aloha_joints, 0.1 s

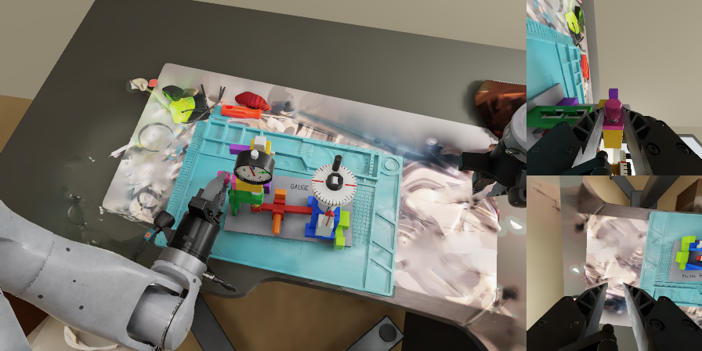R joints 34 -46 -55 -90 -15 -52 41, 442 -275 169, 2 -1 -100, 0 100 -1, 22. L joints 12 -40 57 -117 151 -41 -83, 411 157 140, 97 -22 -4, 4 -1 100, 23. Camera 83 40 790, 47 7 -88, 16 -99 0
[0.216, -0.699, 0.996, -2.035, 2.629, -0.712, -1.448, 0.28, 0.596, -0.811, -0.965, -1.567, -0.255, -0.900, 0.722, 0.26]

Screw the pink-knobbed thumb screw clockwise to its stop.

[0.423, -0.726, 0.845, -1.873, 2.720, -0.726, -1.564, 0.00, 0.596, -0.811, -0.965, -1.567, -0.255, -0.900, 0.722, 0.27]
